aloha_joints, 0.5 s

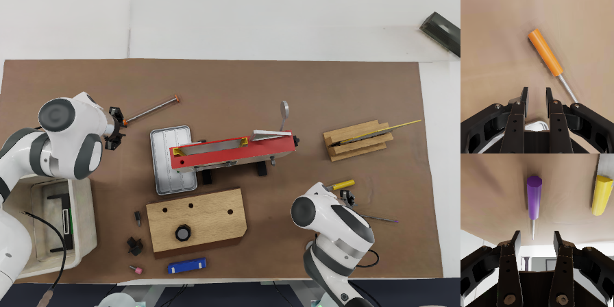R joints 35 -4 -13 -147 -42 110 -31, 361 -411 70, -9 -71 -69, 99 -13 0, 47. L joints -3 18 -6 -114 7 140 -92, 640 362 67, 14 3 -99, 98 -13 13, 26. Camera 451 16 885, 13 -3 -99, -1 -100 3
[-0.046, 0.307, -0.109, -1.981, 0.126, 2.440, -1.614, 0.29, 0.611, -0.063, -0.232, -2.561, -0.738, 1.923, -0.545, 0.54]

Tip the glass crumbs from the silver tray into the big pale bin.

[0.096, 0.068, -0.331, -2.450, -0.129, 2.936, -0.545, 0.30, 0.611, -0.063, -0.232, -2.561, -0.738, 1.923, -0.545, 0.54]
